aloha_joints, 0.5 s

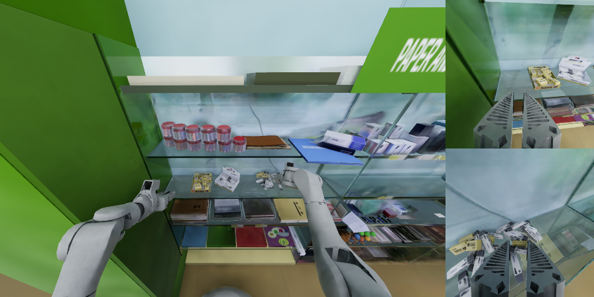R joints -37 -6 8 -100 34 -63 -41, 676 -380 29, 64 -31 -70, -43 -90 0, 47. L joints 72 8 -16 -145 -1 69 -22, 521 302 98, 81 -8 -59, -10 -99 0, 25. Base. Camera 58 25 638, 87 0 -50, -1 -100 0
[1.258, 0.141, -0.288, -2.528, -0.014, 1.206, -0.382, 0.21, -0.649, -0.098, 0.131, -1.749, 0.593, -1.103, -0.710, 0.39, 0.000, 0.000, 0.000]

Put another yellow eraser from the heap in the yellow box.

[1.258, 0.141, -0.288, -2.528, -0.014, 1.206, -0.382, 0.21, -0.651, -0.111, 0.122, -1.746, 0.614, -1.089, -0.727, 0.24, 0.000, 0.000, 0.000]
